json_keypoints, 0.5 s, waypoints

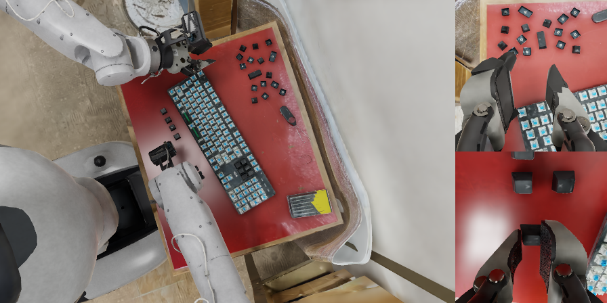R 280 -19 45, 2 1 -100, 99 13 2, 14. L 460 248 212, 82 -11 -57, -12 -99 1, 23. Camera 383 -48 1068, 3 7 -100, 92 -40 0
{"right": {"points": [277.4, -19.4, 165.0, 262.9, -20.8, 44.6, 297.0, -16.3, 45.4]}, "left": {"points": [361.9, 260.4, 280.6, 457.0, 226.2, 212.5, 462.4, 268.9, 212.2]}}

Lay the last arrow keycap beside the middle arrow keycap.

{"right": {"points": [273.6, -18.3, 134.0, 251.2, -20.9, 13.6, 300.2, -14.7, 14.5]}, "left": {"points": [361.9, 260.3, 280.9, 457.1, 226.3, 212.8, 462.4, 268.6, 212.5]}}
